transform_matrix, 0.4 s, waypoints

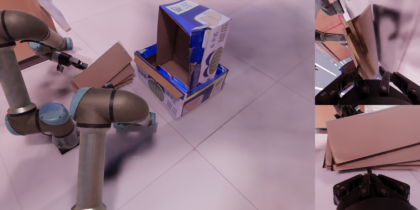R 313 439 21, 2 80 -59, 100 -3 0, 0. L 303 610 138, 58 -77 -25, 25 47 -85, 69. Camera -6 -471 1009, 40 50 -76, 78 -62 0
right matrix: 0.015 1.000 0.021 0.313 0.595 -0.025 0.804 0.439 0.804 0.000 -0.595 0.021; gripper: 0.000
left matrix: -0.774 0.248 0.583 0.303 -0.432 0.468 -0.771 0.610 -0.464 -0.848 -0.255 0.138; gripper: 0.069

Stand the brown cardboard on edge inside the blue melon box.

right matrix: 0.009 1.000 0.021 0.313 0.588 -0.022 0.808 0.439 0.808 0.005 -0.589 0.024
left matrix: -0.775 0.248 0.581 0.301 -0.430 0.466 -0.773 0.613 -0.462 -0.849 -0.255 0.141; gripper: 0.068
